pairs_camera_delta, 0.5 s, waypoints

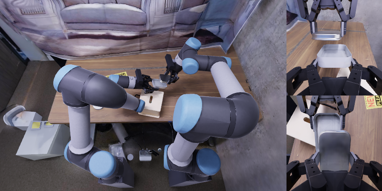R 156 -111 1055, -36 53 77, -17 -84 51, 60. L 79 -69 1066, 90 5 43, 19 84 -51, 55. Camera 1057, -3 -51 -86

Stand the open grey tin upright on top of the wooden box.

R: position x=+278 y=-20 z=+158 rotation rx=+0.8 ry=+24.2 rz=+3.1 grip=-40 | L: grip=-40
